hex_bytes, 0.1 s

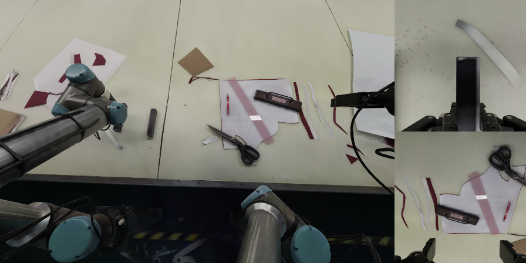R 405 362 240, 4 87 48, -100 2 4, 88. L -395 718 393, 0 100 0, -100 0 4, 30. Camera 782, 0 92 40, 100 0 0

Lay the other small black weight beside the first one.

8008008008008008000008007FE88A800800800FFF
